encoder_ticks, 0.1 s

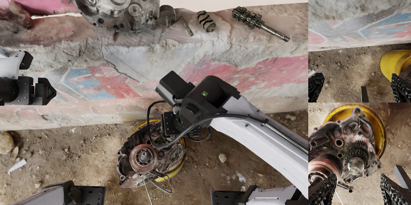R joints 47 96 90 -78 -6 40, 209 -51 190, 0 16 -99, 11 -98 -16, 63. L joints 13 78 98 -84 6 11, 274 346 312, 44 -1 -90, 0 -100 1, 94. Camera 57 3 705, 44 3 -90, 3 -100 -2
2580,3138,3076,1166,1984,2506,63,2192,2932,3163,1087,2118,2170,94

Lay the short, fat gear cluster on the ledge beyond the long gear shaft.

2590,3135,3067,1180,1962,2513,64,2192,2932,3163,1087,2118,2170,94
